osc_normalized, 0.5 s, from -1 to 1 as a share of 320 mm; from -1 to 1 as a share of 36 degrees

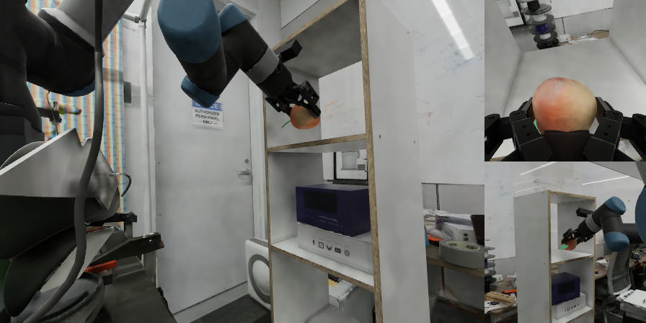R 602 -121 78, 84 0 -54, -10 -98 -15, 67. Camera 146 -461 -56, 58 81 3, 81 -58 -4

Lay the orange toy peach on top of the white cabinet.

[-0.100, 0.000, 0.095, 0.000, 0.000, 0.000, 0.36]
